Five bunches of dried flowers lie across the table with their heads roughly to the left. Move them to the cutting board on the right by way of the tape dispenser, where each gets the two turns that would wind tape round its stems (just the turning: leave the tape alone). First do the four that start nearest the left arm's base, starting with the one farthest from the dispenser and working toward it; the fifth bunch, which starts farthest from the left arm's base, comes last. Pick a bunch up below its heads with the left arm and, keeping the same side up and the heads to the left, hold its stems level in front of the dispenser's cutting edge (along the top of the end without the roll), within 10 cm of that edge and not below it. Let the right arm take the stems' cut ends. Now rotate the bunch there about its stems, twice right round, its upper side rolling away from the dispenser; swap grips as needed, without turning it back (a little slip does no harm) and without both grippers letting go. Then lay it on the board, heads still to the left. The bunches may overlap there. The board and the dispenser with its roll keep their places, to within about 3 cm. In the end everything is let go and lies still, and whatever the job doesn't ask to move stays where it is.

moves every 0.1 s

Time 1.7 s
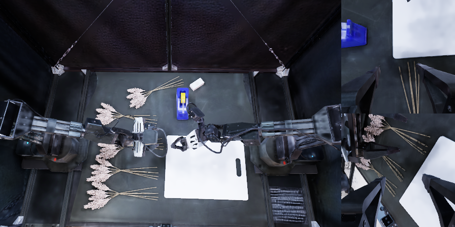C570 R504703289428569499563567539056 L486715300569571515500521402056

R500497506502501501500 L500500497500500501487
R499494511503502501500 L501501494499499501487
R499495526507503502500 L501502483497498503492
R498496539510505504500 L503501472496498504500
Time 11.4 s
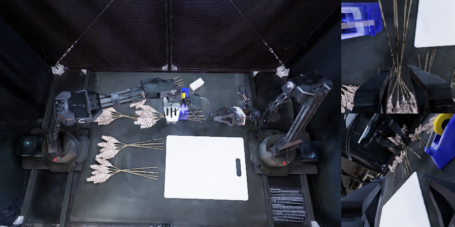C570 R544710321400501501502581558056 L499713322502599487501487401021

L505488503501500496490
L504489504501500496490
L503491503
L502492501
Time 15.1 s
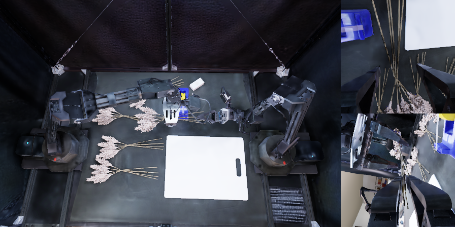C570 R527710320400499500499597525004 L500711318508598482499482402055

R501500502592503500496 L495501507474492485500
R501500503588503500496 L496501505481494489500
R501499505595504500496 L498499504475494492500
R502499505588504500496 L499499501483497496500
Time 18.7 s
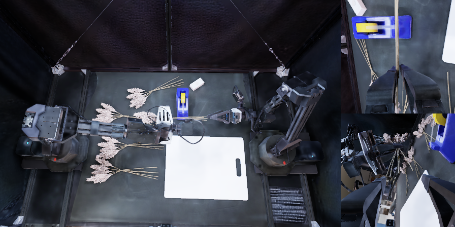C570 R540710320400499500499596526054 L499710320526578557502559419002

R499502501457499500500 L500500505521503501499
R500502500482500500500 L499502505510502501499
R500502499494499500500 L499502503505501501499
L498503502503501501499
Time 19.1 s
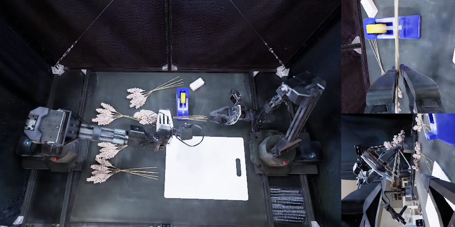C570 R540710321400499501499600500054 L499710322526571565500567426002

L498503501
L499504501
L499502500
hold
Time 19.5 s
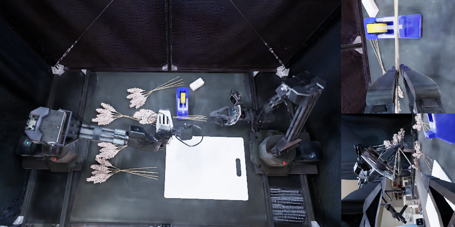C570 R540710321400499500499600499054 L498710322526570566500569427002

hold
hold
hold
hold
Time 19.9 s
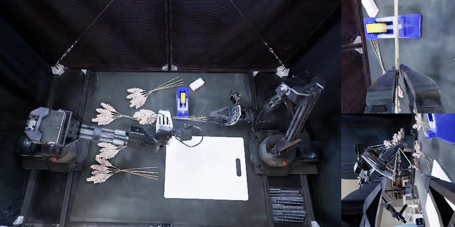C570 R540710320400499500499600499054 L498710322526570566499569428002

R490497498478499501500
R481495496457498503500
R469494494450497502491
R464496496453498501491
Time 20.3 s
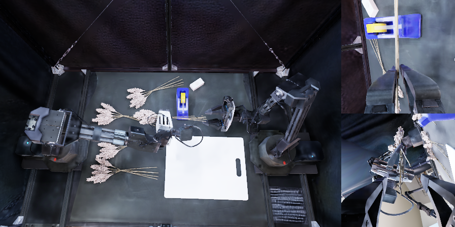C570 R533710319400498499498587451049 L498710322526570566499569428002

R473497499471499500485
R485497500488500501489
R495496504497501501486
R498497502499501500491
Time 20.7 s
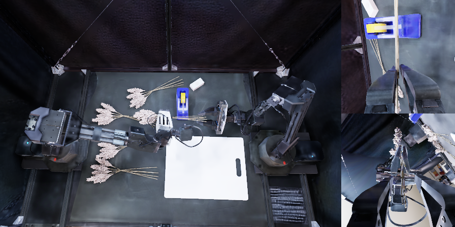C570 R528710319400497499499577436031 L498710322526570566499569428002

R499498501499500500495
R499497500
R499497500500500501472
R499498500500500501472
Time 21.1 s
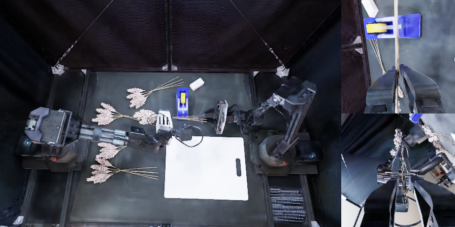C570 R528709319400497500498576435009 L498710322526570566499569428002

R499499499500500500486
hold
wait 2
R500499500501500500496 L501500500500500500540
R500499499502500500496 L501500500500500500540
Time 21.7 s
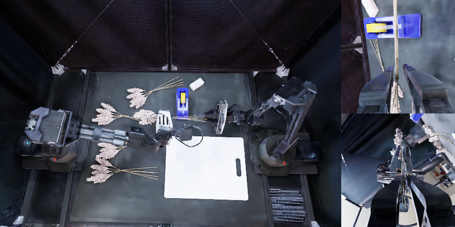C570 R527709319400497499498577436004 L498710322526570567499569428023

R500500500510500500496 L501500500500500500540
R501501501517501500496 L500499500500500500523
R501501501555502500496 L502501498485499501510
R501501502575504500496 L502501499485499501500
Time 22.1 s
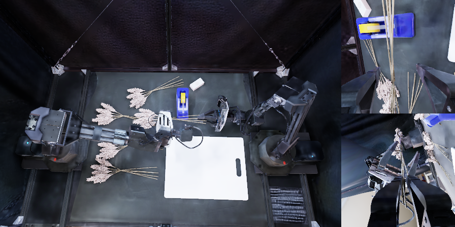C570 R527708318400497499497597476004 L498712320524576561497563422055

R501502502592505500496 L504497502477497499500
R501502504587505501496 L503494502483497498500
R501502504594505500496 L504492501475497498500
R501503504587505500496 L504492500482498498500
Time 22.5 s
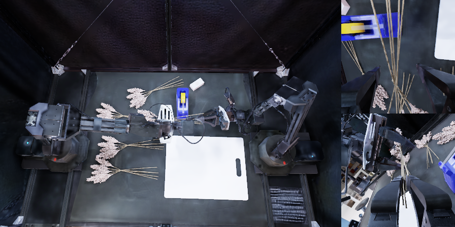C570 R527708318400496499497569573004 L498714319522588543497545411055

R501503504593505500496 L504491501476497497500
R501502504587504500496 L503491501483498497500
R502501504593505500496 L503490500476497497500
R502501504586505500496 L503490500482498497500
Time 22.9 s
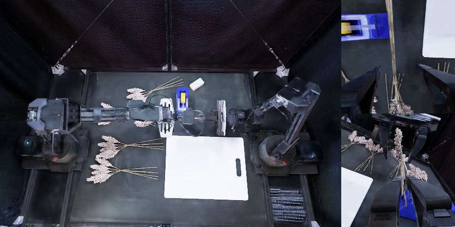C570 R527708318400496499501443582004 L499714319521596518500518402055

R502501503592505501496 L503491501475497497500
R502502502585504500496 L503493500482498497500
R502502502560503500496 L503495502490498498495
R502503500536502499496 L503495502497499498495
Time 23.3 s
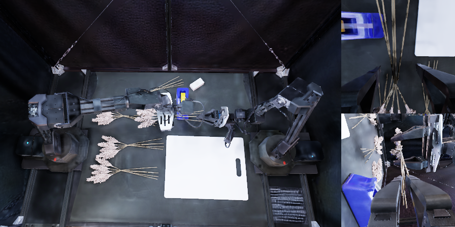C570 R527708319400495498505400499004 L498713319523597501502501400052

R503503500516502499496 L503496500499500499460
R503503500505501499496 L503496500500501499460
R502503499 L503496500500501499463
R502503502 L503496499500501498482
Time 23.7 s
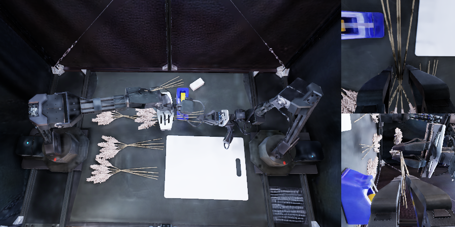C570 R527708318400495497505401488004 L498713319522597501503500400016

R502503503 L503497499500501498485
R503503503 L504497498500501498485
R503503502 L503497498500500499485
R502503502498502499540 L503497498
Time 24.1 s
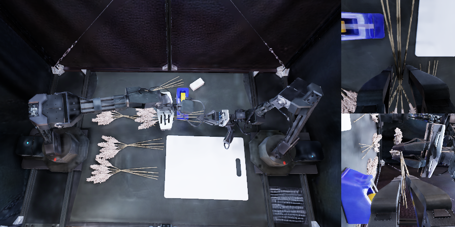C570 R527708318400495498505401488009 L499712319523597501502500400016

R502503502498501499540 L502497498
R509503501498500499540
R517502499497499500521 L497501502
R530501499484499500508 L497501504
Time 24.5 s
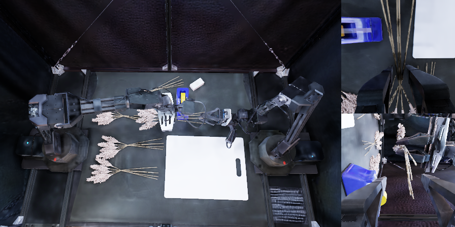C570 R531709320400496499504400492054 L500712318524597501501500400016

R540501498472498500500 L497501504
R528500498438497500500 L498501503
R513500497428497501500 L498501502
R501500492413494501500 L498501502
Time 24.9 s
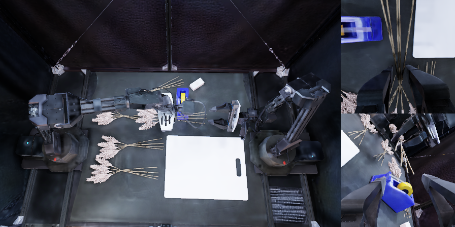C570 R540709321400496501504415552055 L500712318524597501501500400016

R500500494421495501500 L498501503
R499500495412495501500 L499500502
R500500497421496500500 L499502501
R500500497413495501500
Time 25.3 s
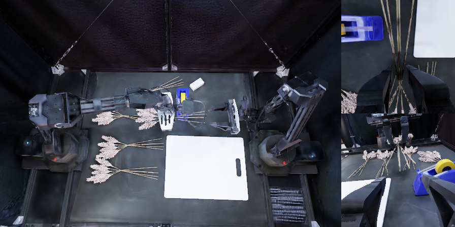C570 R540709320400497501501509600055 L499712319524597501502500400016

R499500498422496501500
R489499497433496501500
R479499497442496500500
R468498494449495501491
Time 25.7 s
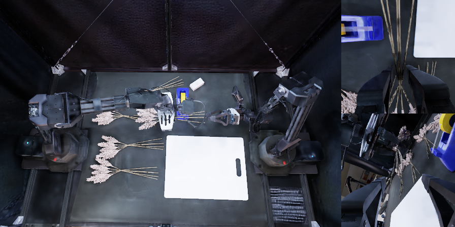C570 R536709320400497501498591542053 L499712319524597501502500400016

R462497497455496501491
R471497498474498501485
R483497499490499501489
R493496501499500501486
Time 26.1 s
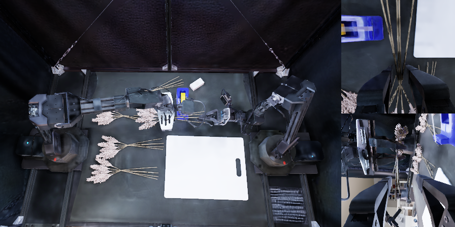C570 R528710319400498500498600508035 L499712319524597501502500400016

R497497500501500501491
R497496499503499501495
R497496498503498501500
R497495498503498501471
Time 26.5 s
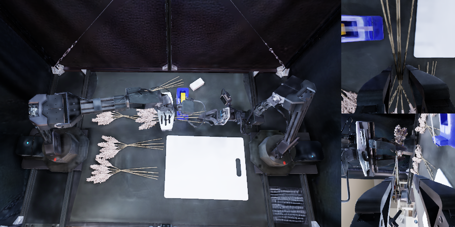C570 R528709320400498501498600508021 L499712319523597501502501400016

R497497499502499501472
R498499498502499501486
R499500498
R499500498
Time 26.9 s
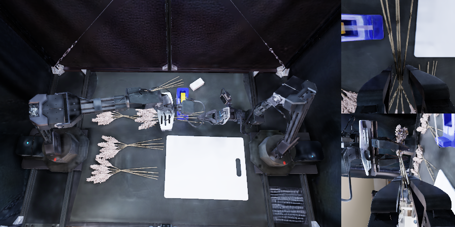C570 R528709320400497500497599510004 L499712319523597501502501400016

hold
L501499499500500499540
R499500499502500500496 L501498500500500499540
R500500499509500500496 L500499499499500500532
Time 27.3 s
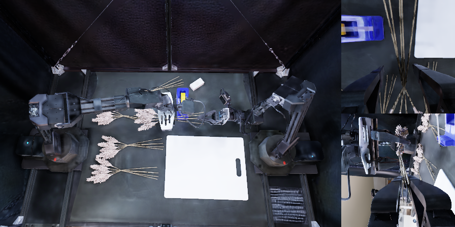C570 R527709319400497499497599513004 L499712319524597501502500400049

R501500502517502500497 L499499499500501500512
R501500502554503500497
R501500503559504500497
R502500503577504500497
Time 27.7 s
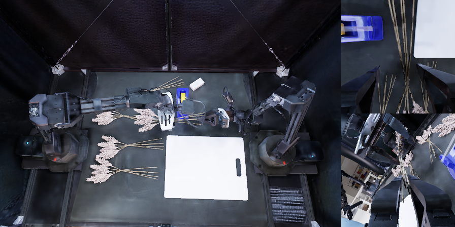C570 R527709318400497499497572569004 L499712319524597501502500400055

R502500503565504500497
R502498504578505501497
R502498505565504501497
R502498505578505501497
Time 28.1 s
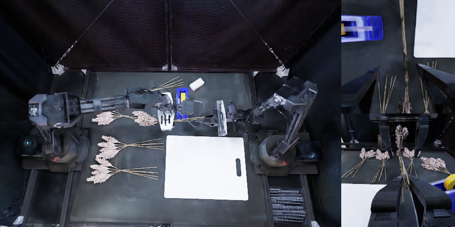C570 R527709318400496498499484599004 L499712319524597501502500400055

R502498505565504501497
R502498505577505501497 L500499500
R502499505564505500497
R502499504576505500497 L500498500
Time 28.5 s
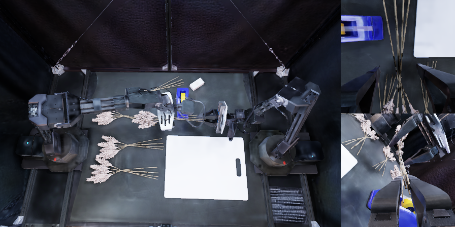C570 R527709318400496498503416554004 L499712319524597501502500400055

R503499502563504500497
R503500501544503500497 L500498500499500500495
R503500500528502500497 L500498499500500500495
R503501499514501499497
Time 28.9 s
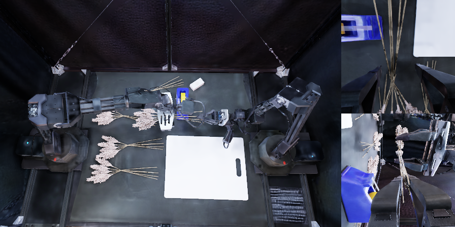C570 R527709319400496498505401485004 L499712319524597500501500400051

R503500499504501499497
R503501499
R503501499
R503501499
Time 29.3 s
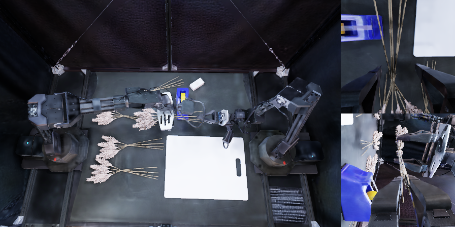C570 R527709319400496498505402482004 L499711319524597501501500400051

R503501499497501499497
R502500500
hold
L501498500
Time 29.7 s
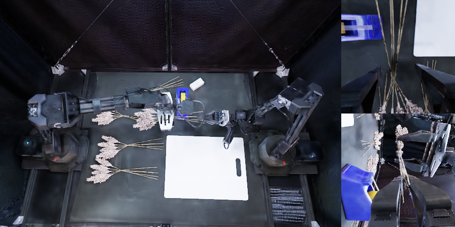C570 R527709319400496499504401484004 L499711319523597501502500400051

hold
hold
hold
hold
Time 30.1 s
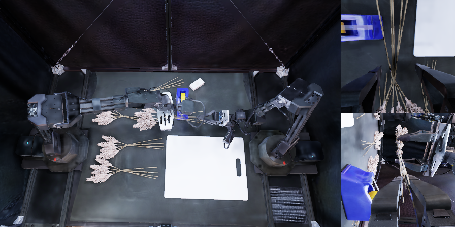C570 R527709319400496499504401484004 L499711319524597501502500400051

L500500500499500500460
L501500500500500500460
L500500500500500500464
R500500503 L501500498499500500481
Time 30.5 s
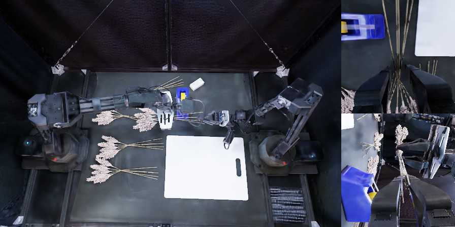C570 R527709318400496498504401484004 L499711320523597501502501400020

R500500502 L501500498499500500481
R500500502 L501500498500500500481
R501501502500501500540 L501501498
R501501502500501500540 L501501498
R509501501499500500540
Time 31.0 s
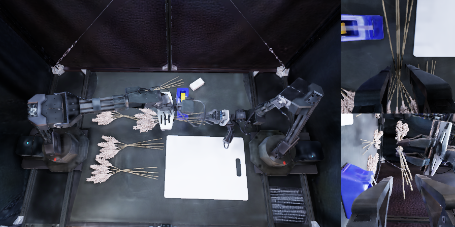C570 R528708319400496500504401484040 L499711319524597501502500400020

R517502498498499500521
R531503499485499500508 L500502492
R540503497474498500500 L500502483500500500490
R529503497475498500500 L505501461499502499490
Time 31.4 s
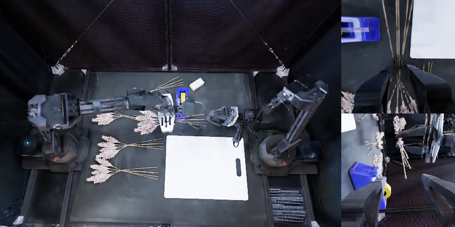C570 R536709320400496500504400500054 L500711317524597501503500400020

R513502495482498500500 L507502443
R502502491478496500500 L514501430499503500490
R501502492470496499500 L520502425499503499490
R502502493458497499500 L529506427499503499490
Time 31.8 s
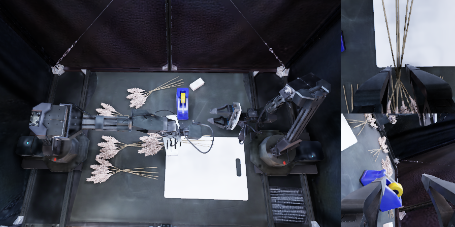C570 R540709320400496501504407537054 L507711290526596497501497400020

R503503494449497499500 L534510429
R503502496445497499500 L539516434499502500490
R503501496444498499500 L541521436499502500490
R503502496444498499500 L540531445499502499490
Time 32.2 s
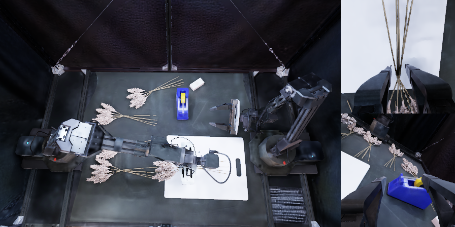C570 R541709320400497502503453588054 L521716266527596494499495400020

R503502496444497499500 L537539453
R503501497444498499500 L528543469
R503501497445498499500 L518543481
R503501498445498499500 L510534493
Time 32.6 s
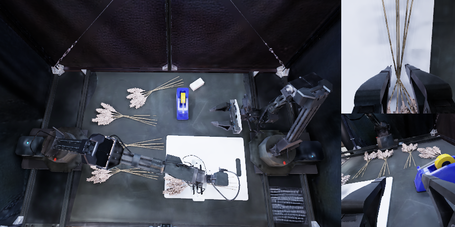C570 R542709320400499502502517599054 L530730254527596493498494400020

R503500498445498499500 L506526499
R503500498454499500500 L504513501
R502500498463499500500 L502505501
R502501497476499500500 L501501502500501499519
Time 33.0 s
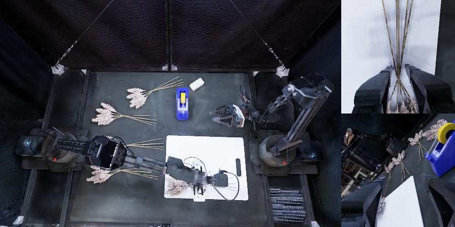C570 R543709321400500503502575566054 L532736254528596493498494400021

R501501497485499500500 L501499502500501499519
R501501497493499499500 L499499502501501500516
R500501497 L498500503
R500501497 L498499503
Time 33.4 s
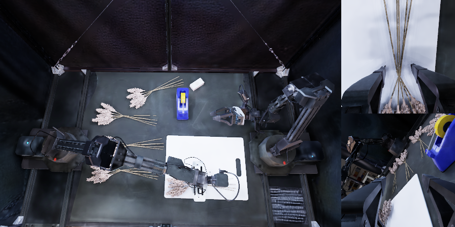C570 R543709321400501503502582558054 L532736254528596494498494400038

R500500497 L500499503
R500500496
R500500496 L500498501
R500500497 L500498501
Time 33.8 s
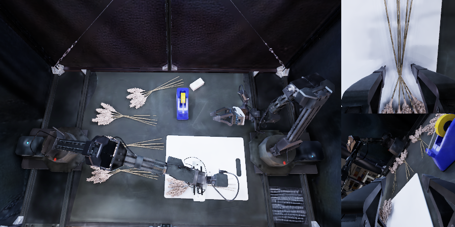C570 R543709321400501502502582558054 L532737254527596494497495400038

R500500498
L501497500
L500497499
L500498499
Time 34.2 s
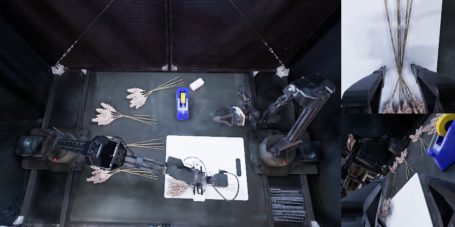C570 R543709321400501502502581559054 L531737254527596494497495400038

L501497501
hold
hold
hold
hold
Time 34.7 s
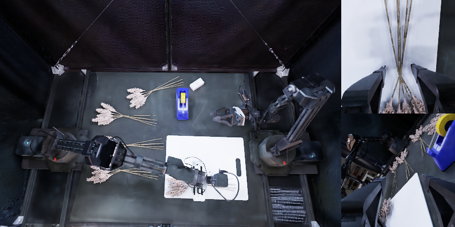C570 R543709321400501502502581559054 L532736254528596494497495400038

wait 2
L500495500
L500490500
L501476500
L502464500
L485459503
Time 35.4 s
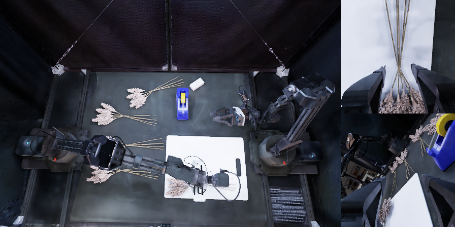C570 R543709320400501502502581559054 L530729254527596494497495400038

L467459506
L443470510500500500500
L428482512501500502500
L419493512502501505500
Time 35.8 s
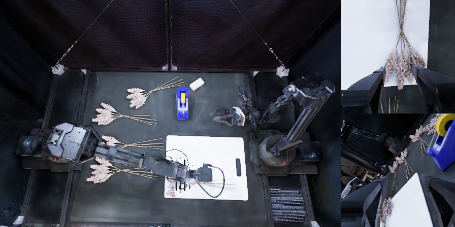C570 R543709320400501502502581559054 L511717258527596495497495400038

L416500512503501507500
L416504512504501509500
L416507513505501510500
L416511513505502510500
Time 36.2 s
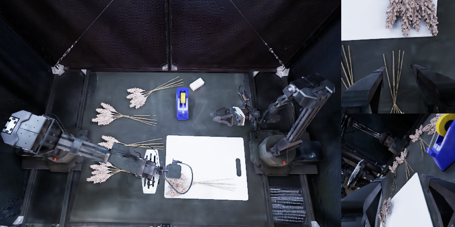C570 R543709320400501502502581559054 L481716263519598498495499400038

L416515514505502511500
L418522514505501510500
L420528514505501510500
L440540510504501508500
